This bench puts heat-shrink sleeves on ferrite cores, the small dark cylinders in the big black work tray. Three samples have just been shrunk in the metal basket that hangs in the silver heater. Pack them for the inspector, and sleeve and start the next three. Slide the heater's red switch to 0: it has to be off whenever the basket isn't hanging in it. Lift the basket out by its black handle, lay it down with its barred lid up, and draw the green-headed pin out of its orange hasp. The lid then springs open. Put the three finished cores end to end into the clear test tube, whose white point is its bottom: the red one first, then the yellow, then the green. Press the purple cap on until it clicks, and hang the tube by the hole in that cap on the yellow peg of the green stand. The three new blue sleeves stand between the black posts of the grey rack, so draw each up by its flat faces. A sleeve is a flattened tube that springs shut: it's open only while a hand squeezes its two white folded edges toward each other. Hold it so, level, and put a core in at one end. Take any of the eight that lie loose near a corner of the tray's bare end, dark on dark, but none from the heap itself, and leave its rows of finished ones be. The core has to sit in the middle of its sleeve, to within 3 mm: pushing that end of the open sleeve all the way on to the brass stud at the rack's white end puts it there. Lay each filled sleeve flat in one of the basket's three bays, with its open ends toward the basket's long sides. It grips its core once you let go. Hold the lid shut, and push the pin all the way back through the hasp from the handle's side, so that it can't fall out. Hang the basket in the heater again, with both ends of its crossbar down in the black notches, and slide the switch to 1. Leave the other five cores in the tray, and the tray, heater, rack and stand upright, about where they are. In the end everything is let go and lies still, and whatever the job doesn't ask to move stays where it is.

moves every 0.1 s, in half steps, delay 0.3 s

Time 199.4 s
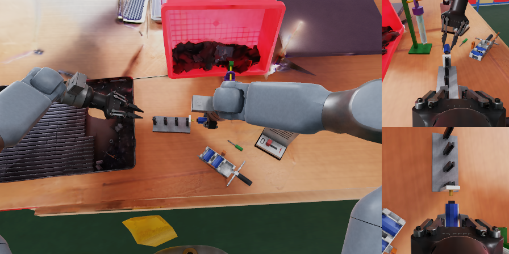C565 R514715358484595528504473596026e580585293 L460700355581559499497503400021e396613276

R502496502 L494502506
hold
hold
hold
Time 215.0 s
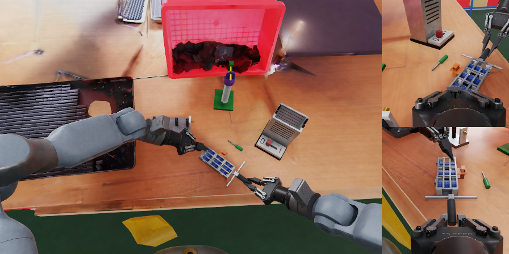C565 R549726305444571543562500579025e640606234 L518721331582557496494501400000e406624282

L496506498
L496506498
R508478501 L496506496
R516456499 L496506498
R505462535500502498500 L496506498
R493478566498502498500 L496506496
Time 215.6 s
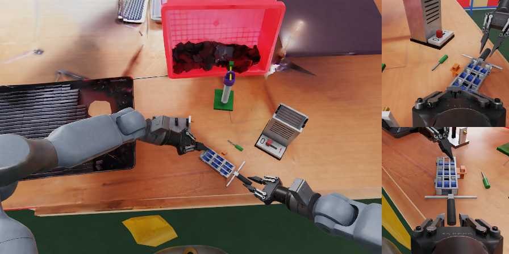C565 R550725304444571543561500579027e640606233 L518721331582557496494501400000e406624282

R493490564 L496506498
R501498560498500494500e485486561 L496506498
R500502558496502494500e484492557 L496506496
R495496560498500496500 L496506498
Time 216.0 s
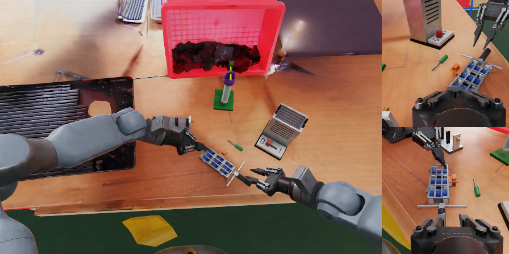C565 R550719313445572542562500579027e640605233 L518721331582557496494501400000e406624282

R500502530 L496506498
R502502526 L496506496
R498502524496502500500 L496506498
R498498530 L496506498
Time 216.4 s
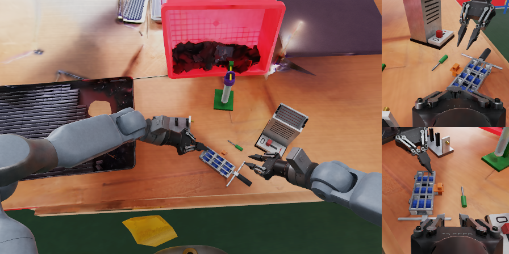C565 R550719323448575541562500579027e637603243 L518721331582557496494501400000e406624282

R498500524 L496506496
R499502518498500498500 L496506498
R497500516 L496506498
R497498514e498506506 L496506496
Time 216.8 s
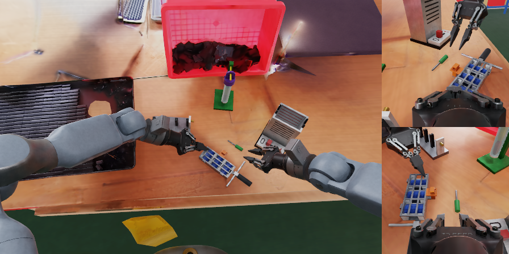C565 R550719328449576541562500578027e635601248 L518721331582557496494501400000e406624282

R499500512e500508504 L496506498
R499502512 L496506498
R499502510 L496506496
R498498506 L496506498
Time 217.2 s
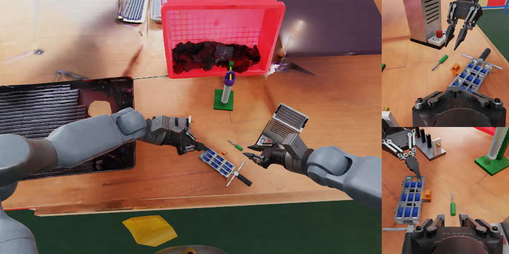C565 R550719331449576540562500578027e634601250 L518721331582557496494501400000e406624282

L496506498
L496506496
L496506498
L496506498
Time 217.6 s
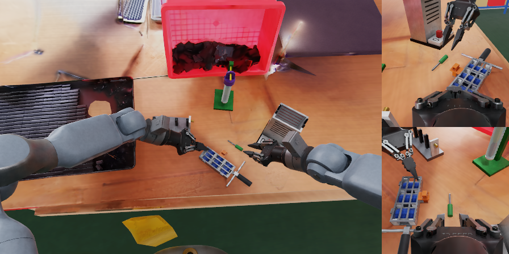C565 R550719333449576540562500578027e633602252 L518721331582557496494501400000e406624282

L496506496
L496506498
L496506498
R492512503 L496506496
R487522507 L496506498
R489524507 L496506498
R495516508 L496506496
R495512508 L496506498
R495510508 L496506498
R496512506 L496506496
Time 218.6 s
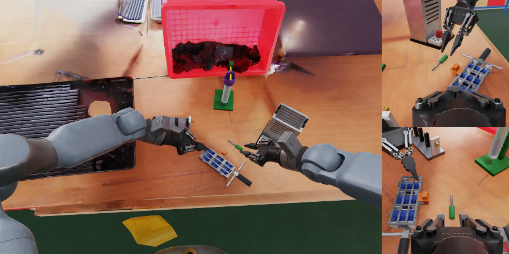C565 R547723333449576540562501578027e631603256 L518721331582557496494501400000e406624282

R496510506 L496506498
R495510508 L496506498
R497508508 L496506496
R500506504 L496506498
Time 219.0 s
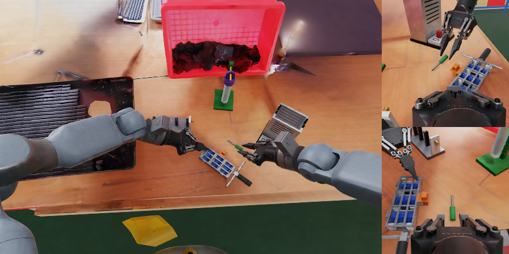C565 R546724334449576540562501578027e630603258 L518721331582557496494501400000e406624282

R502502502 L496506498
L496506496
L496506496
L496506498
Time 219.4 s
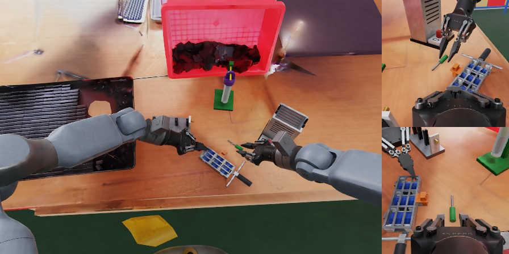C565 R545726335449576540562501578027e629604260 L518721331582557496494501400000e406624282

L496506498
L496506496
L496506498
R502500502500500498472 L496506498
R502500502500500498472 L496506496
R500500500500500500482 L496506496
R500500500500500500489 L496506498
R500500500500500500489 L496506498
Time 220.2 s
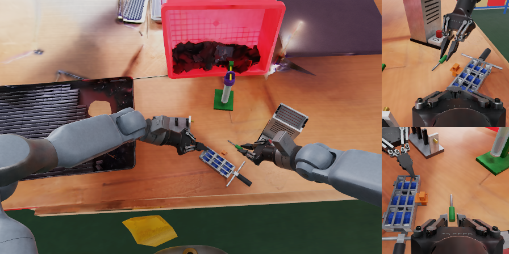C565 R545726335450576540562500578014e629604260 L518721331582557496494501400000e406624282

R500500498498500500489 L496506496
L496506498
L496506498
R500472498 L496506496
R500444494502500500490 L496506496
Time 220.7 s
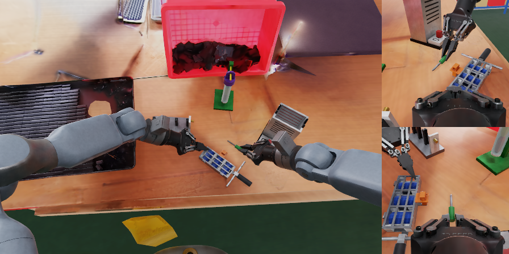C565 R545726335449577540562501578011e629603260 L518721331582557496494501400000e406624282

R494450467506498506490 L496506498
R492476441505498508490 L496506498
R496498448502498506490e526520448 L496506496
R493498459502498506490e519520457 L496506498
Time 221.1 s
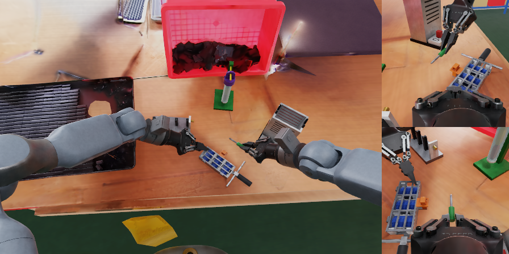C565 R546719335449576541563499578011e631602255 L518721331582557496494501400000e406624282

R497500462504500506490 L496506498
R497504460 L496506496
R495504465502498504490 L496506496
R494502475 L496506498
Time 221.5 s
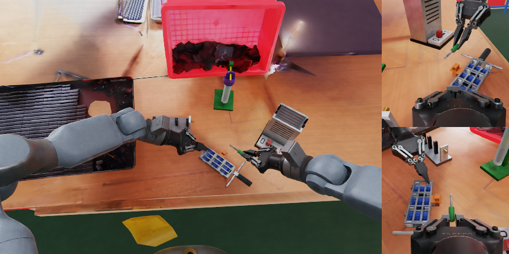C565 R546717325445572543562500578011e636605244 L518721331582557496494501400000e406624282

R496510480 L496506498
R493512487500500502490 L496506496
R493514489 L496506498
R495514490 L496506498
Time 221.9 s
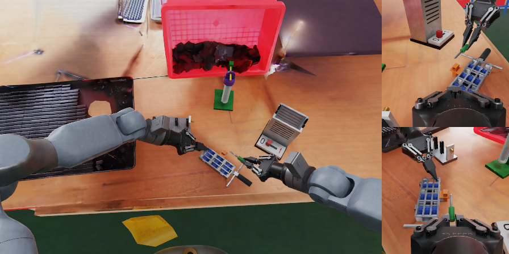C565 R545718321444570544562500579011e638606241 L518721331582557496494501400000e406624282

R495514492500500502490 L496506496
R495514492 L496506498
R499510492 L496506498
R500504496 L496506496
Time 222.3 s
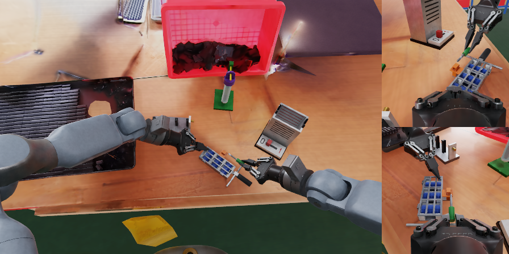C565 R544720320443569545562501579011e638606242 L518721331582557496494501400000e406624282

L496506498
L496506498
L496506496
L496506496
L496506498
L496506498
R496500502 L496506496
R494500506 L496506498
R489500507 L496506498
R489498509 L496506496
R489498509 L496506498
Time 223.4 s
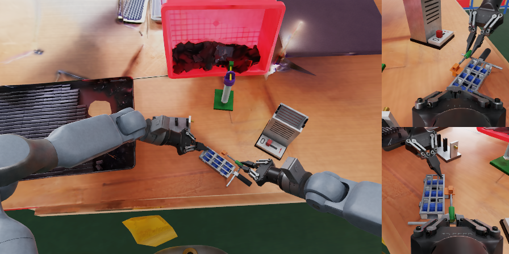C565 R543721319443569544562501579011e637607243 L518721331582557496494501400000e406624282

R493498508 L496506498
R493498508 L496506496
R489498509 L496506496
R487498511 L496506498
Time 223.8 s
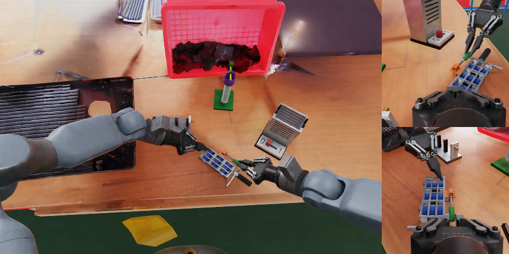C565 R541721320443569544562501579012e636607246 L518721331582557496494501400000e406624282

R489500511 L496506498
R493500508 L496506496
R493498508 L496506498
R491498507 L496506498
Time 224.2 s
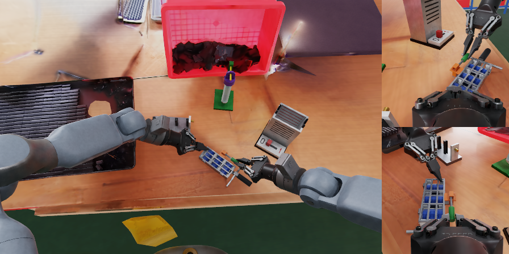C565 R539721322443569544562501579012e635606248 L518721331582557496494501400000e406624282

R489498509 L496506496
R489500509 L496506498
R491500507 L496506498
R491500507 L496506496
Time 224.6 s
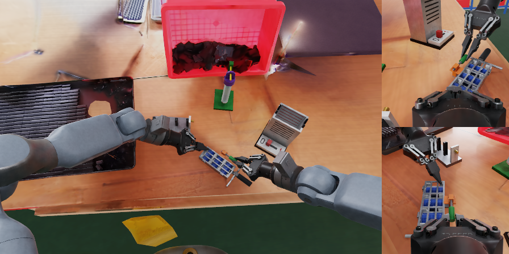C565 R538721323443569544562501579012e634606251 L518721331582557496494501400000e406624282

R491500509 L496506496
R489498509 L496506498
R494498506 L496506498
R498498502 L496506496
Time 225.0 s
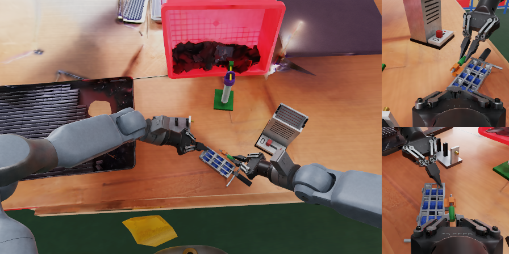C565 R536721324443569544562501579012e633606253 L518721331582557496494501400000e406624282

R500500500 L496506496
L496506496
L496506496
L496506496
R500500500500500500514 L496506496
R500500500500500500511 L496506496
R500500500500500500509 L496506496
L496506496
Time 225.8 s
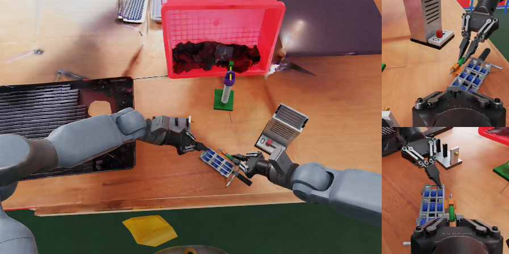C565 R536721325443569544562501579012e633607254 L518721331582557496494501400000e406624282

L496506496
L496506496
L496506496
R519480483 L480488494498498500500
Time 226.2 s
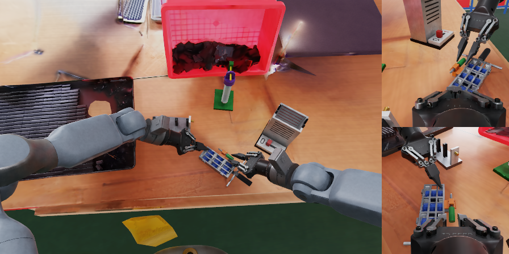C565 R536721325443569544562501579021e634606251 L518721331582557496494501400000e405624281

R539462467 L462468493
R542474453 L449454490500490494500
R534494444500498500500 L449448488503486488500
R535508436 L448452476501484486500
R521502463 L471464486501490490500e451500456
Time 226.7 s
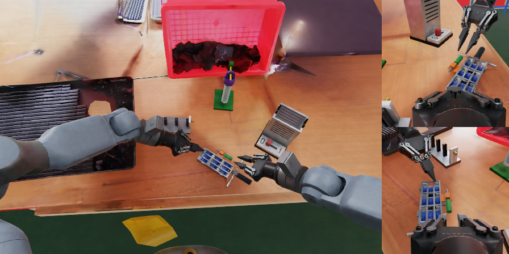C565 R542717320443569545562500579021e637606241 L511717330582557498498500400000e399622277

R521506461498500498500 L473464486501492490500e453504452
R528508452 L463454483503488488500
R535516440 L447456484503484488500
R521510459 L471464486501490492500
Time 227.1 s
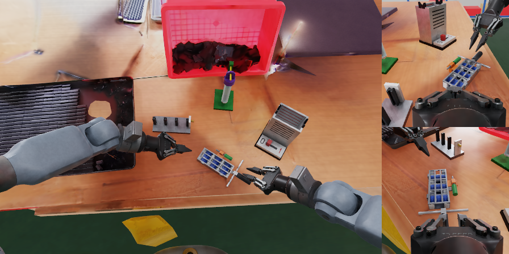C565 R548718310443570543561500580021e641609226 L502711326586551505506500400000e387620267

R507504483 L479466490501492492500
R498498494 L476466494503492492500
L474470496502492494500
L484474495502494494500e479504464
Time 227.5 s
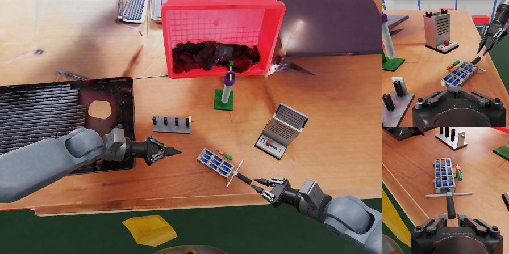C565 R553720302444571543561500579021e642611215 L494706323587547512514500401000e379619258

L486476497502494494500e482506469
L488482499500496496500
L494482502502496496500
L494480504
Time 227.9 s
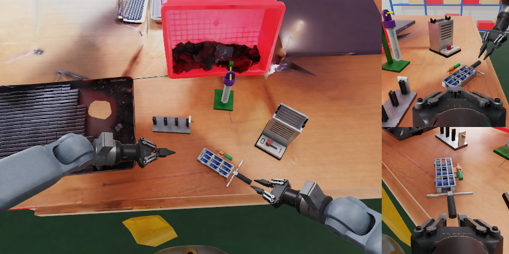C565 R553720302444571543561500579021e642612214 L488703321588544517519500402000e375619251

L494480502
L494480502502498496500
L494480504502496496500
L496484504
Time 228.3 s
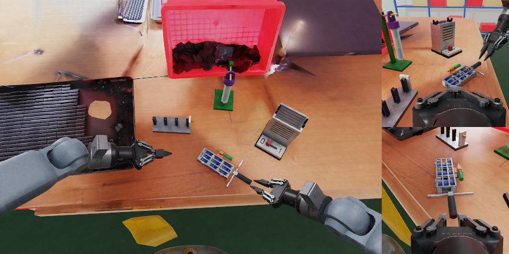C565 R553720302444571543561500579021e642612214 L487702321588543519521499402000e373619248

L502486504
L502488506
L502488506
L502488506
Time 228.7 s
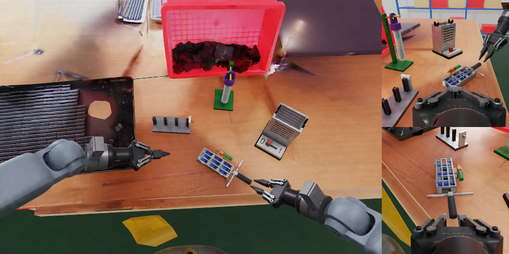C565 R553720302444571543561500579021e642612214 L485700320589542520522499402000e372618246

L502490506
L502494504
L500496502
hold
hold
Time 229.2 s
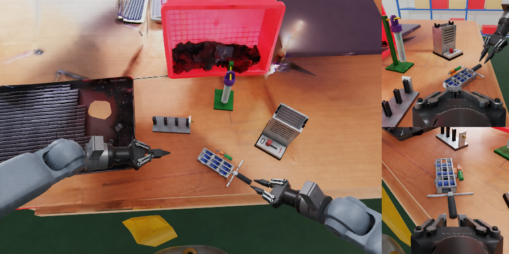C565 R553720302444570543561500579021e642612214 L486699320589541520522500403000e372618246

hold
hold
R493508510500494498514
R487514515500488498514
R489516517500488500511
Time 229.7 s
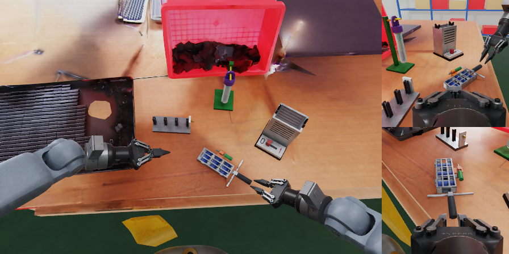C565 R553720302444570543561500579021e642611215 L485699321589541521523500403000e372618245

R497516510498494500500
R498516506
R496514504
R494514502
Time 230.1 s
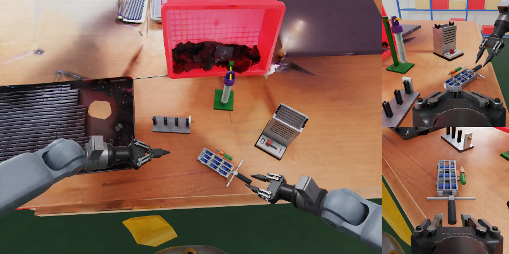C565 R550722304441570540555500583035e642609224 L486699321589541521523500403000e372618245

R496514502
R494514502
R496512502
R498508500
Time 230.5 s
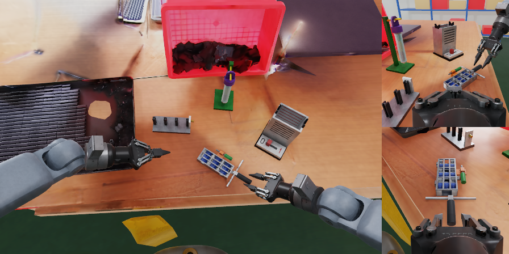C565 R549724306441571539555500584036e641608230 L486699321589541521523500403000e372618245

R502504500
R502504500
hold
hold
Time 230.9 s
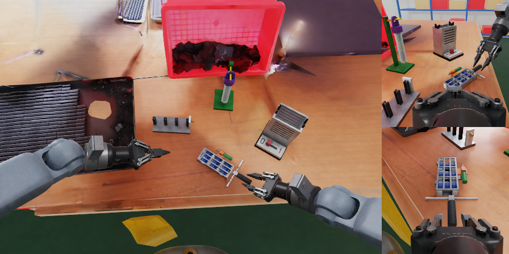C565 R548725306441571539555500584036e640608233 L486699321589541521523500403000e372618245

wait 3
R500500500500500500464
R500500500500498500464
R500500500500498500475
R500500500500500500484
R500500498500500500484
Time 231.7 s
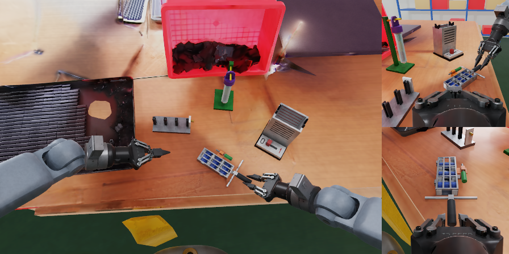C565 R548725306441571539555500584017e640608233 L486699321589541521523500403000e372618245

R500500498500500500484
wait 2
R502466502502498498490
R504432504502496496490
R504406526513488489490
R505398542521478482490
R510400547524476480490
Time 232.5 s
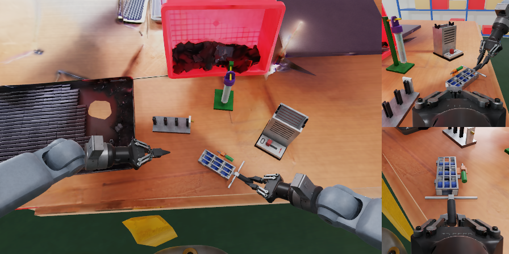C565 R550721305442573537554500584017e641609227 L486699321589541521523500403000e372618245

R513402545524476480490
R515406543524476478490
R515406543524476478490
R515406541524476478490
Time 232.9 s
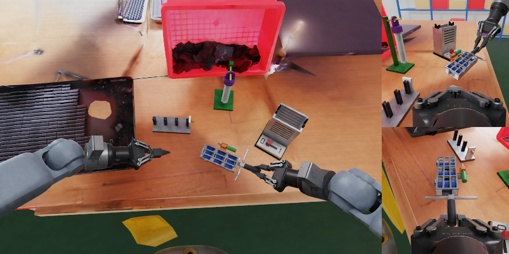C565 R553705311447576537539483590017e642612216 L486699321589541521523500403000e372618245

R515408541524476478490
R515408541524476478490
R515408541524476478490
R519410544522476476490
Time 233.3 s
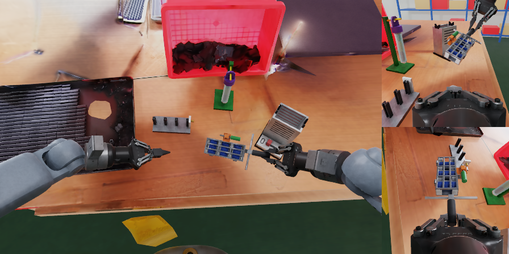C565 R557686319454579540516462591017e642613215 L486699321589541521523500403000e372618245

R519412544522476476490
R521416542520478473490
R523422540518480471490
R521428540516480469490
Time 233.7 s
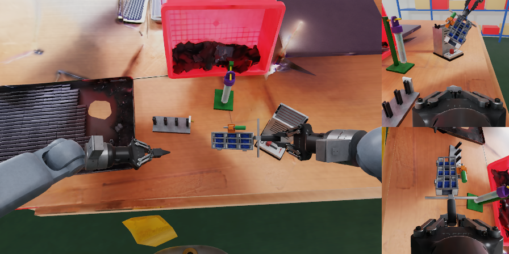C565 R561670326461581544491449586017e642611218 L486699321589541521523500403000e372618245

R523434538516480469490
R523440536515482467490e493486542
R524446534513484467490e493488546
R520456532509484467490
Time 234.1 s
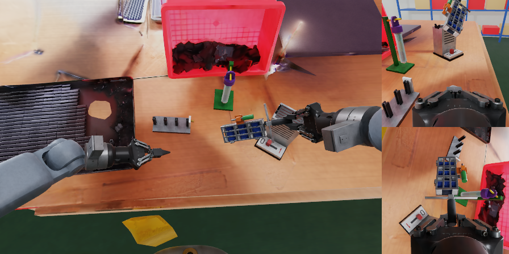C565 R566657332472583548467445577017e641606226 L486699321589541521523500403000e372618245

R524460530507486464490
R524460532509486465490
R522462530509486465490
R524468528507488462490
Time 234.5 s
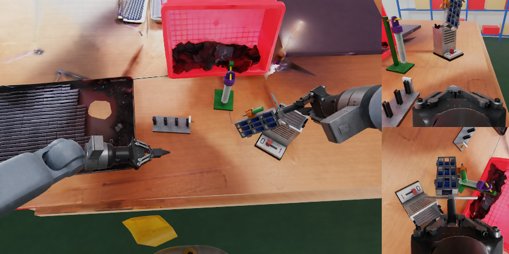C565 R570650337487585550448451570017e640602233 L486699321589541521523500403000e372618245

R524472526507490462490
R522476526505492462490
R522480524505492462490
R511486515504494478490
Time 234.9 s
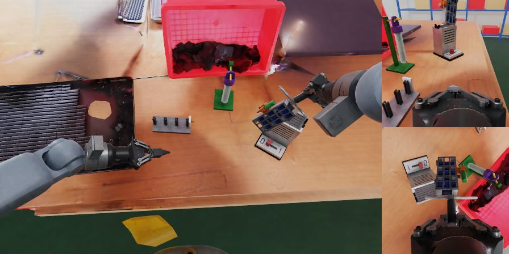C565 R576644343505584554430464562017e637596241 L486699321589541521523500403000e372618245

R511490511501496482490
R513488515502496476490e483462515
R511488515502494476490e481454513
R509486511503496486490
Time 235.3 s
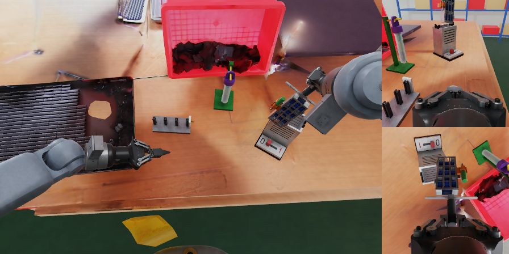C565 R580641346521580556421479558017e633591247 L486699321589541521523500403000e372618245

R507488509503498488490
R507490511503498486490
R507492511503496486490e484462503
R507492509501496486490e482456499
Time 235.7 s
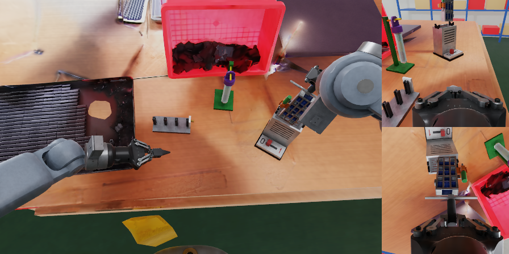C565 R583639349530576558418490556017e630584249 L486699321589541521523500403000e372618245

R510488507501498484490
R506490506503498488490
R502494504
R498496502e494480494
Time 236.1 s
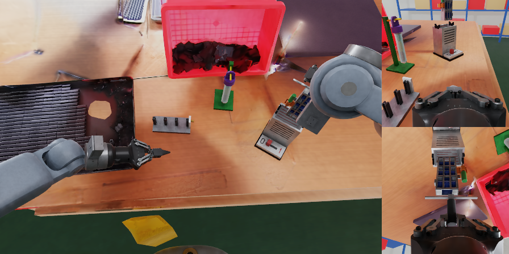C565 R585639350536572559416497554017e628580250 L486699321589541521523500403000e372618245

R498496502e494482494
R500494502
R498496502
hold
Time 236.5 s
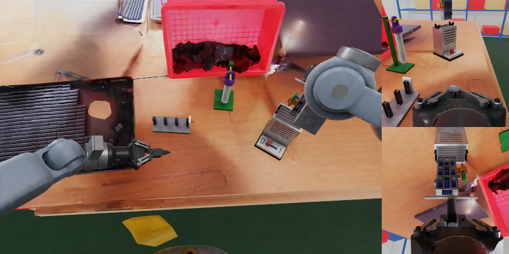C565 R585638351538571560416500554017e627577250 L486699321589541521523500403000e372618245

hold
hold
hold
hold
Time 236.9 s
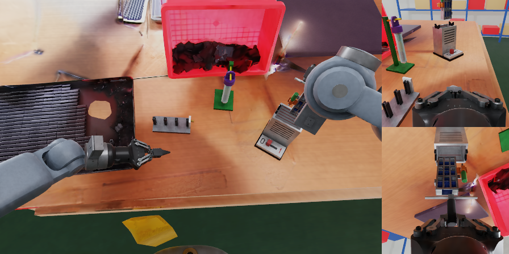C565 R585638351538570560416500554017e627577250 L486699321589541521523500403000e372618245

hold
R502524502
R502548504
R502572498
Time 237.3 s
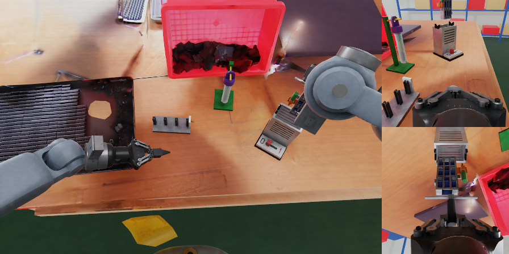C565 R585638351538570560416500554017e627577250 L486699321589541521523500403000e372618245

R500578496e493498514
R500562496e489488509
R500556496
R500560500
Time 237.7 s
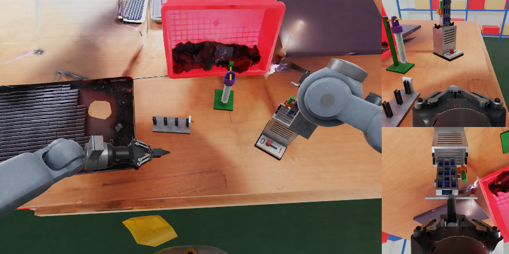C565 R585649352538570560416499554017e626578252 L486699321589541521523500403000e372618245

R498562494
R498560496
R498556500
R500558494e489502519
